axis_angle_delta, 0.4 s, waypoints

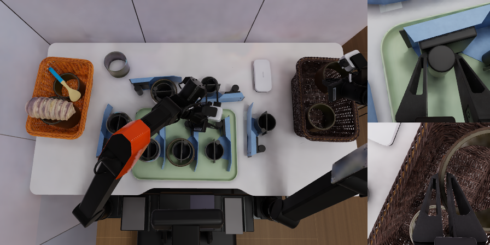R 415 -436 171, 55 23 -80, 40 -92 2, 6. L 302 -110 52, -20 -76 -61, -97 25 0, 26. Camera 145 4 847, 20 1 -98, 1 -100 -1

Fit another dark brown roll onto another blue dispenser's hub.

right position: -2.0 2.8 1.9; rotation: 0.08 0.26 0.96 1.9; gripper: 0.0
left gripper: 0.0
